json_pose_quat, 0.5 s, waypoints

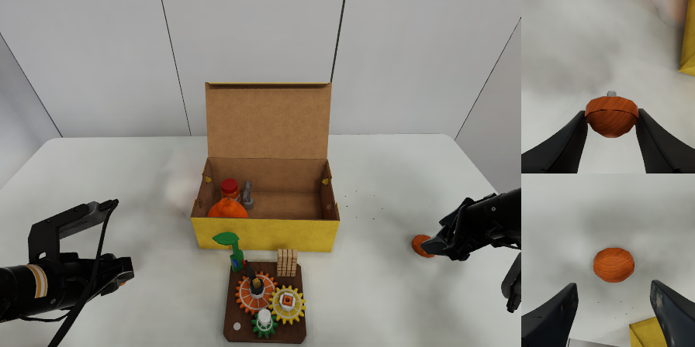R 307 -341 51, 32 26 -91, -64 77 -1, 67. L 235 232 59, 52 -21 -83, 15 -93 33, 45. Camera 15 -16 491, 73 1 -68, -1 -100 -2
{"right": {"position": [0.307, -0.341, 0.051], "rotation": [0.198, -0.334, 0.919, 0.069], "gripper": 0.067}, "left": {"position": [0.235, 0.232, 0.059], "rotation": [0.141, 0.949, 0.118, 0.257], "gripper": 0.045}}

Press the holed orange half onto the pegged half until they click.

{"right": {"gripper": 0.069}, "left": {"position": [0.206, 0.143, 0.073], "rotation": [0.218, 0.877, -0.287, 0.319], "gripper": 0.000}}
